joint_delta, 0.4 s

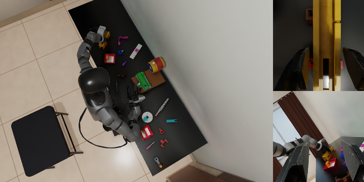R joints -38 -53 83 -12 95 -43 45, 210 1 187, 27 88 40, 83 -1 -55, 47. L joints -6 72 22 38 -70 59 10, 196 491 38, 36 36 -86, 71 -70 1, 49. Camera 87 -322 1257, 12 25 -96, 90 -44 0

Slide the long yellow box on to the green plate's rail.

R500500500500500500500501 L500499499498501500501457
